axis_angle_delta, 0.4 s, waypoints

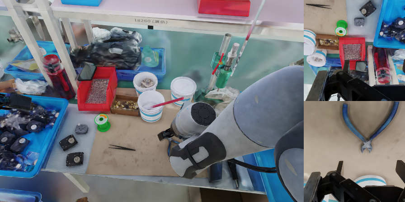R 475 -86 74, 34 16 -93, -43 90 0, 88. L 347 361 411, 48 -2 -88, -1 100 -2, 88. Camera 53 -11 811, 63 2 -77, 3 -100 0

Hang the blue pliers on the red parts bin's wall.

right position: 1.3 0.8 -5.0; rotation: 0.03 -0.08 -1.00 0.4; gripper: 5.1
